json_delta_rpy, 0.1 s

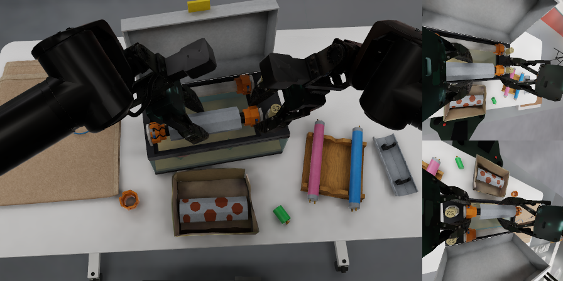R 516 -91 143, 7 52 -85, 97 14 17, 41. L 498 20 145, 5 -48 -88, -99 -17 3, 52. Camera 152 5 824, 41 0 -91, -2 -100 -1

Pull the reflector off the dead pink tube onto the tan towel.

{"right": {"grip": 0.00}, "left": {"position": {"x": -0.4, "y": 0.4, "z": 13.5}, "rotation": {"roll": -0.3, "pitch": -0.1, "yaw": -0.1}, "grip": 0.12}}
